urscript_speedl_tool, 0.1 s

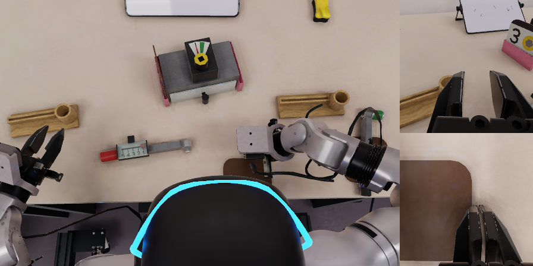R 104 659 158, -51 86 0, -2 -2 100, 0. L -272 541 172, 28 21 94, 96 -2 -28, 25. Camera 671, 0 95 30, 100 0 0

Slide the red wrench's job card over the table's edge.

speedl(in_tool([0.002, -0.033, -0.005, 0.00, 0.00, 0.00]), a=5) # right
rq_move(255) # right
speedl(in_tool([0.000, 0.000, 0.000, 0.00, 0.00, 0.00]), a=5) # left
rq_move(177) # left
